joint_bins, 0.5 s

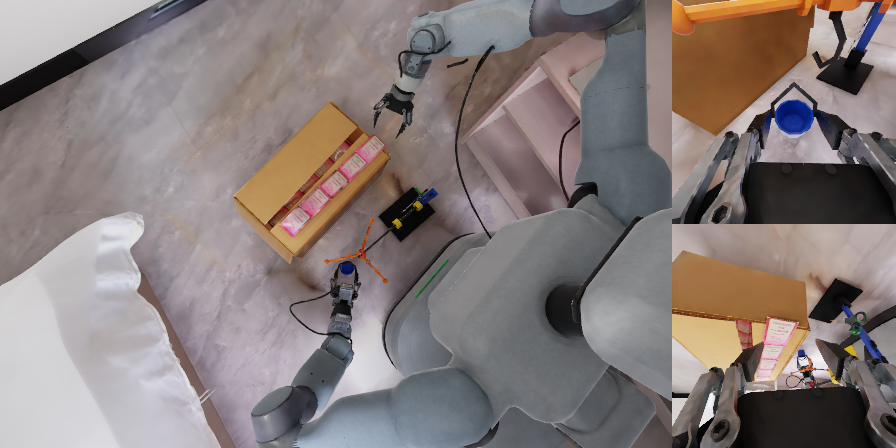R joints 39 43 -114 75 -132 -20 53, 454 -247 281, -15 51 -85, -96 -26 1, 75. L joints 15 -36 108 -87 -41 -42 -23, 259 150 103, 47 -72 -51, -84 -54 -2, 58. Camera 289 177 1285, 9 -10 -99, -75 -66 0

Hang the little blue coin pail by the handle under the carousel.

127 127 131 128 126 130 129 192 151 128 100 135 132 123 134 44
